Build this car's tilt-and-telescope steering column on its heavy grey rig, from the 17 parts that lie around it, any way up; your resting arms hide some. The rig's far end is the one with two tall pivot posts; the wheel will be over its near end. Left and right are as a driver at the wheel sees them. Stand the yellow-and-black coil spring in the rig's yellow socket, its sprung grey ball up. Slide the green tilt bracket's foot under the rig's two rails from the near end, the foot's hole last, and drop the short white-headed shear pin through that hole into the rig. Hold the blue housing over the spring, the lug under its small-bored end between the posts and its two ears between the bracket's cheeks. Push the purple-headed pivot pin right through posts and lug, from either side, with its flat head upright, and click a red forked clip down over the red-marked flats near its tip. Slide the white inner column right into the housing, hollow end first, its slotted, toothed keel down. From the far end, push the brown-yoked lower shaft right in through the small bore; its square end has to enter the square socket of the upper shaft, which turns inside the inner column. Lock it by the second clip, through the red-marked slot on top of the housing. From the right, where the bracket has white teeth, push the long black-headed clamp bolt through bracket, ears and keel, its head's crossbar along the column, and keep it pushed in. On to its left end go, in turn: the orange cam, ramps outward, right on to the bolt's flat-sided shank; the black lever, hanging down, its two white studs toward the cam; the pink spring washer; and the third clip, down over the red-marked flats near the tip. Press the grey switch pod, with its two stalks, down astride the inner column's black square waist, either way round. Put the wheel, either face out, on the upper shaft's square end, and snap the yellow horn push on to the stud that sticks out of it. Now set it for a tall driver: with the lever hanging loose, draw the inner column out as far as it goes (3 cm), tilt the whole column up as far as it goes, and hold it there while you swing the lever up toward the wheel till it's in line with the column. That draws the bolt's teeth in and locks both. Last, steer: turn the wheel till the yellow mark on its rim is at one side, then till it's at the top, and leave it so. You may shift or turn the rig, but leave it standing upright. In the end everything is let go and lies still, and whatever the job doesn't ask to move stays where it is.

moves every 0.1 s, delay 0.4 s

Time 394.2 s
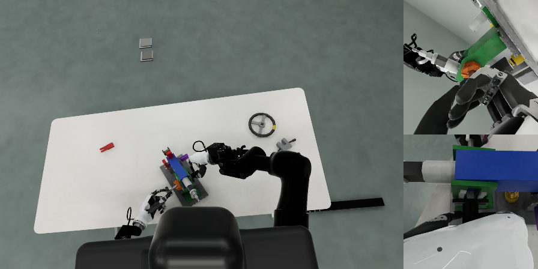C565 R488779327462577448449530581021e562689306 L460779309572478566466571561036e386737223

L504500502
L504500503e506505496
L504500503e507505495
L503500501
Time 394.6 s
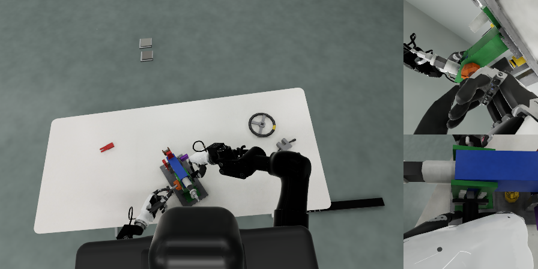C565 R488779327462577448449530581021e562689306 L461779309571478567465571561036e388739223

L503500501
L503500502
L504500502
L504500502e507505496
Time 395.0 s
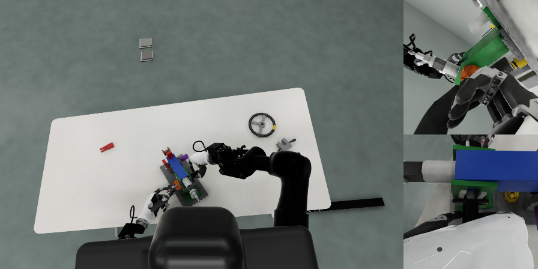C565 R488779327462577448449530581021e562689306 L463779310571478566466571561036e390740222

L504500503e508505495
L504500502
L502500501
hold
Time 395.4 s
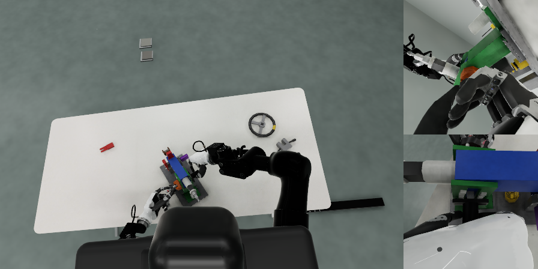C565 R488779327462577448449530581021e562689306 L464779311572478566465571561036e391741222

L501500501
L502500501e506503495
L502500501e507504494
L502500501
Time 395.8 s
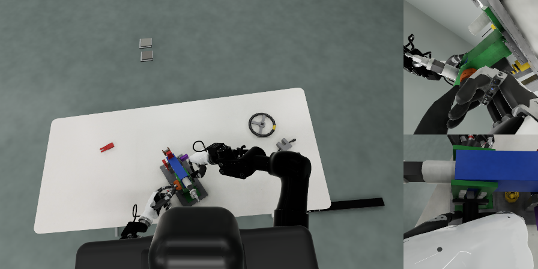C565 R488779327462577448449530581021e562689306 L465779312571478566466571561036e393743221

L503500501
L500500500
L500500500
hold
hold
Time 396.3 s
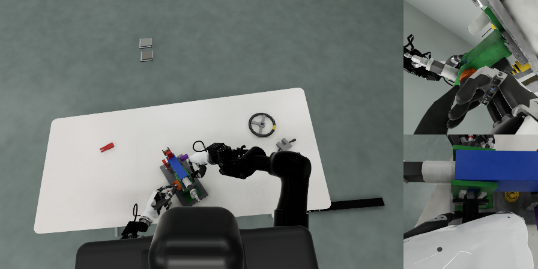C565 R488779327462577448449530581021e562689306 L466779312571478567465571561036e394744220

L500500500500500500528
L500500500500500500528
L500500500500500500519
L500500500500500500506
hold
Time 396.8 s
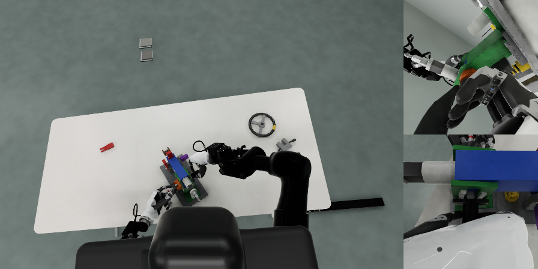C565 R488779327462577448449530581021e562689306 L466779312571478567465571561036e394744220

hold
hold
L489490501
L478480502
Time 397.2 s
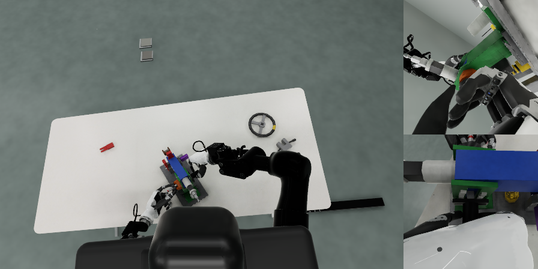C565 R487779327462576448449530581021e562689306 L466779312571478567465571561054e393743220

L473470497
L473464492
L485479492
L496498494
L499503498
hold
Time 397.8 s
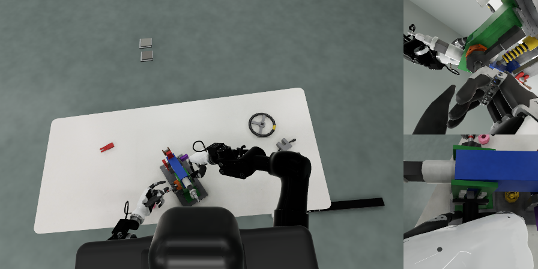C565 R487779327462576448449530581021e562689306 L456766313570476567466571561054e388737219

L500500500500501501500e499499501
L503498500503503503500e498499503
L507494501507505505500e496499507
L510491501509508508500e495498510
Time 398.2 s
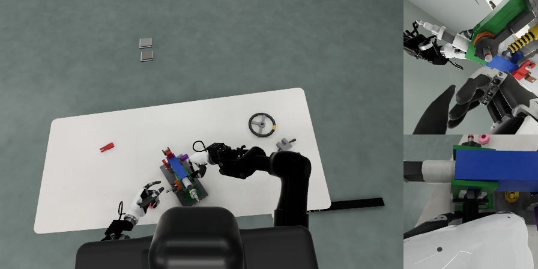C565 R487779327462576448449530581021e562689306 L455765312571477567465571561054e385733218

L512487502512511510500e493496512
L515487499515514512500e492495515
L516487498517516514500e491494517
L518488495518517516500e491492519
